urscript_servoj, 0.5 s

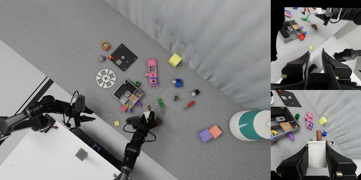R joints 19 78 -56 -15 16 -26, 400 -176 161, 84 21 -50, 52 -56 64, 37. L joints -26 65 -61 -38 53 20, 210 54 202, 35 -71 -61, -68 -64 36, 31. Camera 274 -165 1503, 13 9 -99, 61 -79 1
servoj([0.3396, 1.3579, -0.9802, -0.2642, 0.2724, -0.4458]) # right
rq_move(159) # right
servoj([-0.4560, 1.1265, -1.0684, -0.6688, 0.9261, 0.3459]) # left
rq_move(173) # left

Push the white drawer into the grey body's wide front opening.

servoj([0.5343, 1.1349, -0.6835, -0.7920, -0.3207, -0.2344]) # right
rq_move(255) # right
servoj([-0.4623, 1.1494, -1.0603, -0.7131, 0.8895, 0.3486]) # left
rq_move(172) # left
